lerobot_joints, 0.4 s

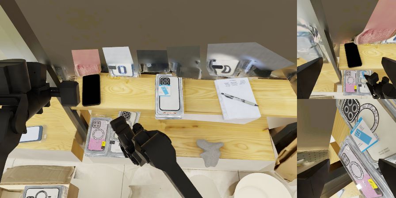R joints 42 154 65 51 3 98, 390 104 101, 63 48 -61, -54 -29 -79, 72. L joints 0 69 73 -44 1 1, 352 229 543, 77 -1 -64, -2 -100 0, 86. Camera -1 -49 1100, 49 2 -87, 2 -100 -1
{"right_j1.pos": 41.8, "right_j2.pos": 153.7, "right_j3.pos": 65.1, "right_j4.pos": 50.9, "right_j5.pos": 3.4, "right_j6.pos": 98.5, "right_grip.pos": 83, "left_j1.pos": 0.4, "left_j2.pos": 69.3, "left_j3.pos": 73.2, "left_j4.pos": -43.5, "left_j5.pos": 0.8, "left_j6.pos": 1.2, "left_grip.pos": 100}

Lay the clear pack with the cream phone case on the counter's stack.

{"right_j1.pos": 40.9, "right_j2.pos": 154.8, "right_j3.pos": 66.9, "right_j4.pos": 50.4, "right_j5.pos": 2.7, "right_j6.pos": 97.9, "right_grip.pos": 63, "left_j1.pos": 0.4, "left_j2.pos": 69.3, "left_j3.pos": 73.2, "left_j4.pos": -43.5, "left_j5.pos": 0.8, "left_j6.pos": 1.2, "left_grip.pos": 100}
